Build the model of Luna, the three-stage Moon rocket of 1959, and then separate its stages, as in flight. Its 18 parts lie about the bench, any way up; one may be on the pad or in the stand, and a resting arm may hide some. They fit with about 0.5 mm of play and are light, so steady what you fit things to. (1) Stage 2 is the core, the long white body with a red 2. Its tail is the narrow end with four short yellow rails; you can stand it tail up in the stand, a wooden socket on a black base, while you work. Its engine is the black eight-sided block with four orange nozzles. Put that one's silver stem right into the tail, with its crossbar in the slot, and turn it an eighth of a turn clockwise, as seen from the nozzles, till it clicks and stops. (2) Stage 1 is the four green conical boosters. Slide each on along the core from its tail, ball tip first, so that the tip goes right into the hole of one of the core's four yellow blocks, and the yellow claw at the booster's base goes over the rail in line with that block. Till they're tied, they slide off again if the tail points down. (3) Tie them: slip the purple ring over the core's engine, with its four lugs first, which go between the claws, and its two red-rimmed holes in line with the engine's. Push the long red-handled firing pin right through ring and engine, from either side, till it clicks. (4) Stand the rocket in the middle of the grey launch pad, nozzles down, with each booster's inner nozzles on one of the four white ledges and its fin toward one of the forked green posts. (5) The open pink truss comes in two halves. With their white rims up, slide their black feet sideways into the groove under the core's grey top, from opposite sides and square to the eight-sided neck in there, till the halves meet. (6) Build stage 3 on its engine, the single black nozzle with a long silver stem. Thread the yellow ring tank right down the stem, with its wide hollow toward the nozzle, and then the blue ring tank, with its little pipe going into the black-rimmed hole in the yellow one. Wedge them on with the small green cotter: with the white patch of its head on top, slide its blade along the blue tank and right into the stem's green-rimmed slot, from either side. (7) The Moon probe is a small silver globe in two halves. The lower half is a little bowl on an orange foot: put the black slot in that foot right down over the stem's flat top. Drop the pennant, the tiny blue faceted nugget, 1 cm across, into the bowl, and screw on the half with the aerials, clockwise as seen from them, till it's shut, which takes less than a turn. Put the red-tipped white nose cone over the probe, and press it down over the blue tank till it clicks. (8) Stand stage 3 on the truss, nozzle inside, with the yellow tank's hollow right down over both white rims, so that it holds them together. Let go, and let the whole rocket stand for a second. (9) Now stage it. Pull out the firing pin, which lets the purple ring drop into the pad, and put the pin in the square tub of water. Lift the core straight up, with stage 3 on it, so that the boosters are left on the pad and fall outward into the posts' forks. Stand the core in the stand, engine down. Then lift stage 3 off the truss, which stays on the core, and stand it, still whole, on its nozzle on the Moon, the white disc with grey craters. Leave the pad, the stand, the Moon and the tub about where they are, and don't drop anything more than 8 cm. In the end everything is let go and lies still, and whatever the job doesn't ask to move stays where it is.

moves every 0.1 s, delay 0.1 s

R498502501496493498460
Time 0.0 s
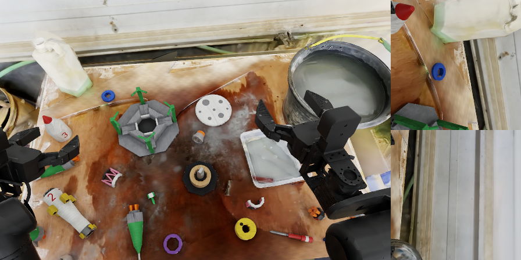C564 R548628339479529593598500522108e570655215 L407662328517557580598500479108e426658210

R496504501491487496460
R497503500491487495460
R493504498492486495460
R486512492490486494474e550479524
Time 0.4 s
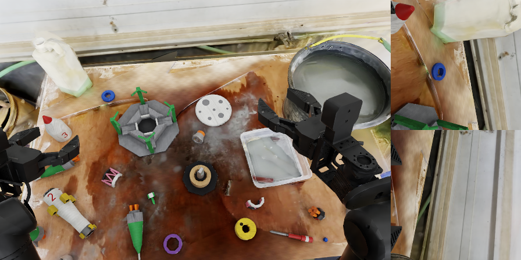C564 R544631337464541584592499540068e578652226 L407662328517557580598500479108e426658210

R484516489490486493484e560471520
R482521483489486493494e554470517
R481523481489487492500e544472517
R485519486492491493500
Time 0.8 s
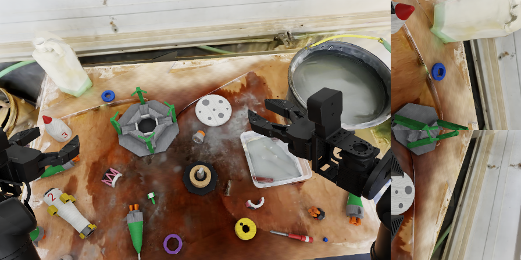C564 R535638331453555569582498557048e594644234 L407662328517557580598500479108e426658210

R482518486493493495500
R478520483493493495500
R477522482493493495500e511487513
R485514489495495496500e513487508
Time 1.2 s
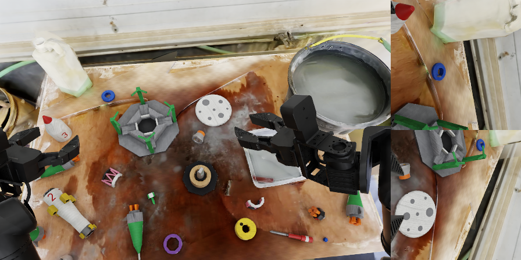C564 R527646324451565558575498566048e599639240 L407662328517557580598500479108e426658210

R487515488495496496500
R482518484495496495500
R475521480494495495500e504490513
R482513487496496497500e512485510
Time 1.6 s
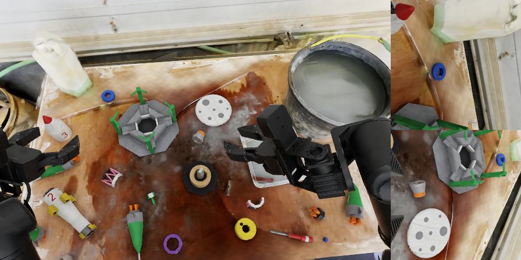C564 R520653318452572550571498570048e601636244 L407662328517557580598500479108e426658210

R487515487496497496500
R482519483494498495500
R478520480493498495500e501488518
R483513486496498497500e507485515
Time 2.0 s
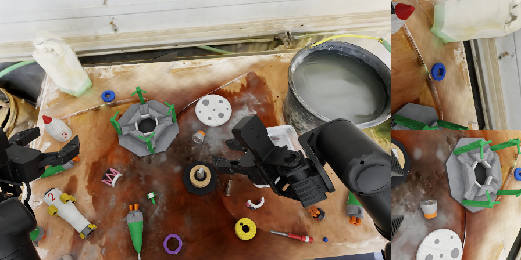C564 R513659311455578543569499573048e602632249 L407662328517557580598500479108e426658210

R490512488497498496500
R491511489496499496500
R489509489496500497500
R491507492497500497500e498493512
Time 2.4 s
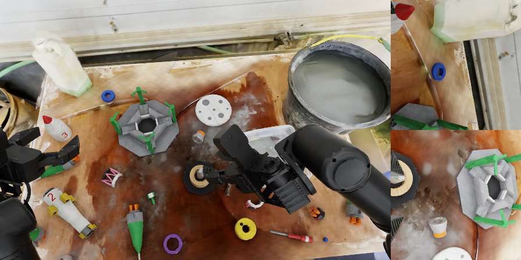C564 R509664306459583539568499574048e602629254 L407662328517557580598500479108e426658210

R492506493497500498500e500491511
R496505495
R496504495498500498500
R496504495
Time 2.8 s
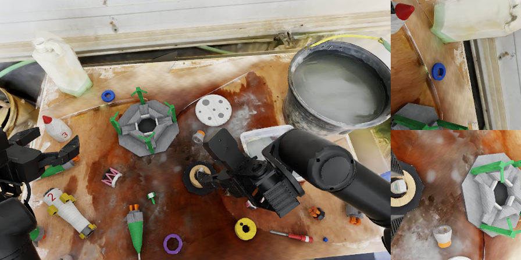C564 R506666303461585536568500573048e601627258 L407662328517557580598500479108e426658210

R495504497498500499500
R496504496
R496502497
R498501499e502494504
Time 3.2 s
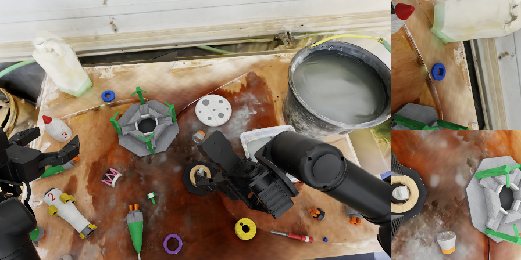C564 R505668301463586534568500573048e599627259 L407662328517557580598500479108e426658210

Re502494504
R502499501
hold
hold
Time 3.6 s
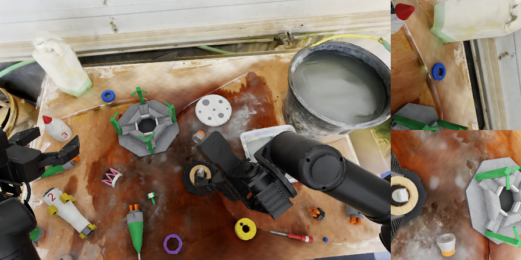C564 R504668301463586534568501573048e599626260 L407662328517557580598500479108e426658210

hold
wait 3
R500492500500493499500
R499484501500485499500
R501487506501491499500
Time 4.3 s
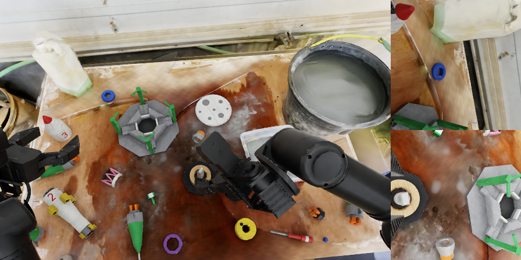C564 R504666300460587530562501579048e600625261 L407662328517557580598500479108e426658210

R502494506
hold
hold
hold
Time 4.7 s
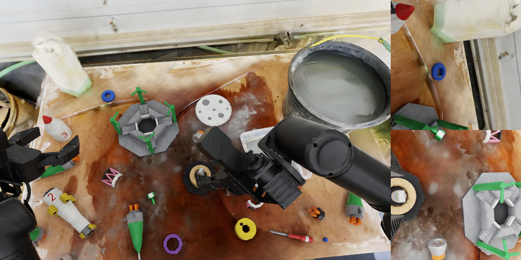C564 R504664301460587529558500581048e599623263 L407662328517557580598500479108e426658210

R499508503500498500500
R497515504500496500500
R496515502499496500500
R497508500e506492502
R497506501e509488503
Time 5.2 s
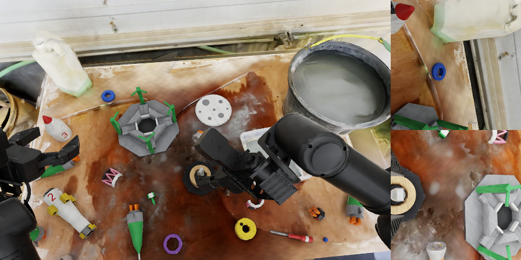C564 R503668302458587527554500584048e598624263 L407662328517557580598500479108e426658210

R500507503
R498508501
R498508501
R497508499e504495500
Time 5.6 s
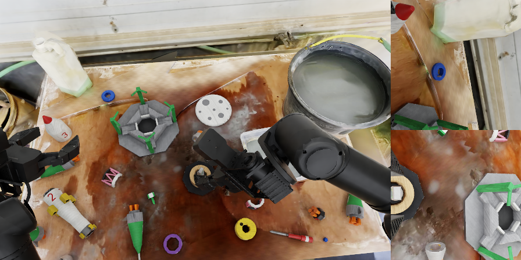C564 R503671304459587527554500584048e600622264 L407662328517557580598500479108e426658210

R498506499e506492502
R501504501
R499503501
R499502500500499500460
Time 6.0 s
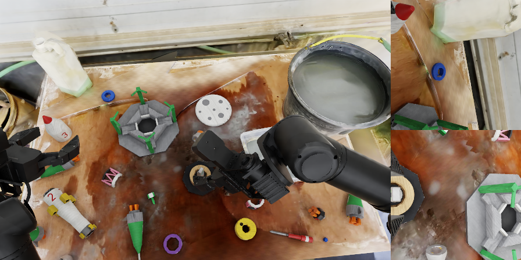C564 R502673303459587527554500584048e601621264 L407662328517557580598500479108e426658210

R499501500500499501460
R500501500500500500463
R500500499500501500481
R499500499500500500483
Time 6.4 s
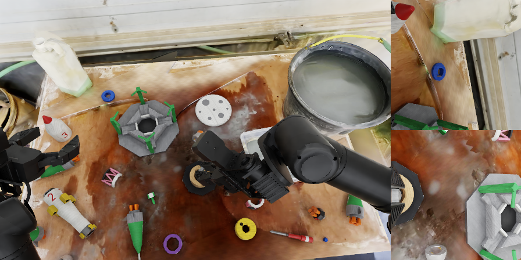C564 R502673304458587527554500584018e601621264 L407662328517557580598500479108e426658210

R499500499500500500483
R499500500500500500483
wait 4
R500489500
R500477500
R499470501
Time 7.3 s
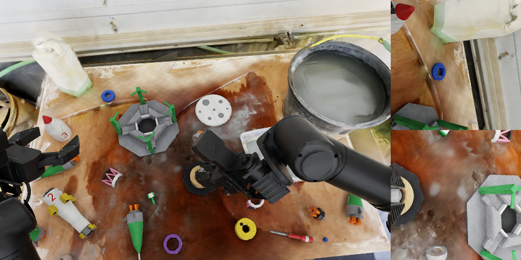C564 R502671303459587526554501584018e600620265 L407662328517557580598500479108e426658210

R500470502
R498479490502498502490
R496486478503496504490e514492493
R494496467501495504490e514498488
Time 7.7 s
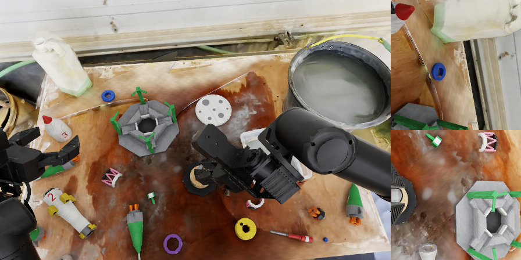C564 R501661300456586526552501585018e601616267 L407662328517557580598500479108e426658210

R495502465501495502490
R496503477500497501490
R496508479500498500490
R494513476500498499490
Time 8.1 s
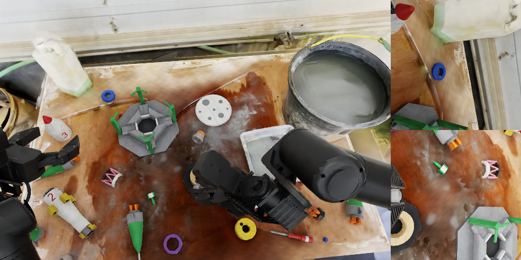C564 R499661289452584525548501588018e604617263 L407662328517557580598500479108e426658210

R492516470499497499490
R494509482
R496509486499498499490
R496510489
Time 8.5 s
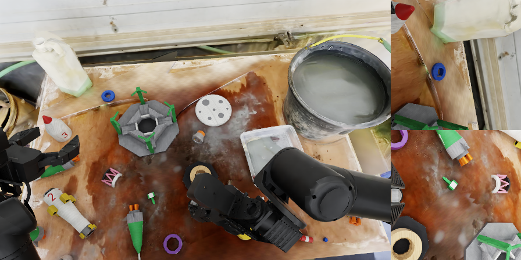C564 R497666280452585523545501589018e603620262 L407662328517557580598500479108e426658210

R495511487499499498490
R496509489
R496507491
R498506494500499499490
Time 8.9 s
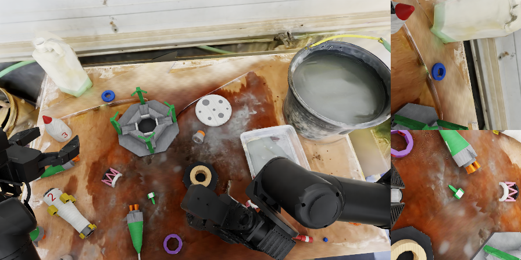C564 R496670276454586522544500590018e601623261 L407662328517557580598500479108e426658210

R497505493
R497504494
R498505495499500499490
R498504495
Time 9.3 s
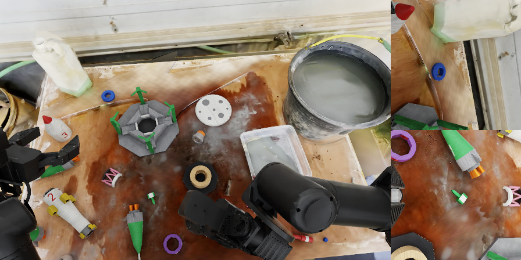C564 R495672274455587522543500590018e600624261 L407662328517557580598500479108e426658210

R498502497
hold
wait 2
R500509500500500499490
R501517500
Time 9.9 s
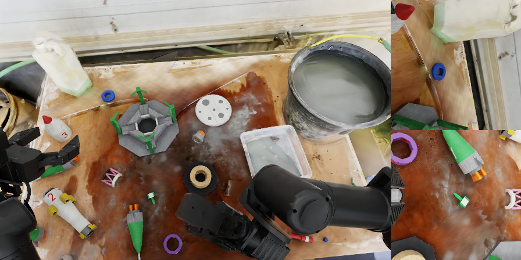C564 R495673273456587521543500590018e599625261 L407662328517557580598500479108e426658210

R501517498
R501512498
R504511497498500498518
R500500500500500500518
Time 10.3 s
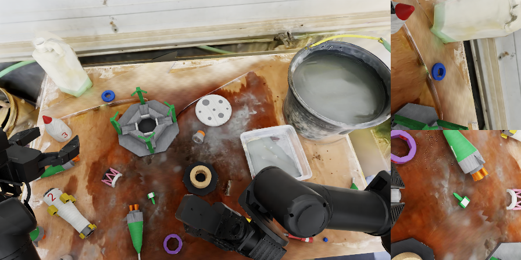C564 R494676273455587522543500590019e599627260 L407662328517557580598500479108e426658210

R500500500500500500515
R499498502501500501507
hold
hold
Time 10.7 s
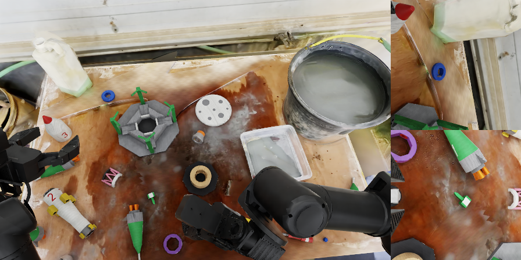C564 R494676273455587522543500590034e599627259 L407662328517557580598500479108e426658210

hold
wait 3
R500500500500500500517
R500500500500500500517
R500500500500500500513
